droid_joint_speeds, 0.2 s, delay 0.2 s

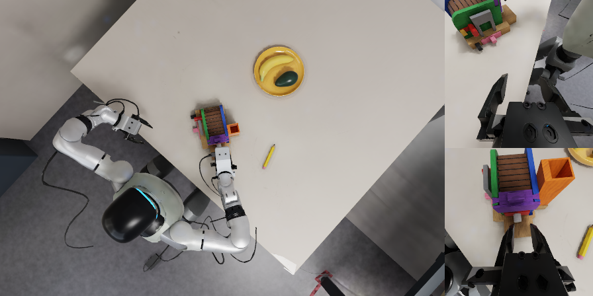R joints -64 -63 81 -22 86 25 -12, 288 -42 69, 44 54 -71, 78 -62 1, 29. L joints -71 119 -130 -11 -50 -41 -47, 132 206 86, 23 -73 -64, -95 -30 1, 60. Camera 266 -65 1327, 3 3 -100, 71 -70 0

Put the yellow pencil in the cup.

[0.30, -0.50, -0.03, 0.08, -0.10, -0.45, 0.20, 0.58, 0.00, 0.00, 0.00, 0.00, 0.00, 0.00, 0.00, 0.27]
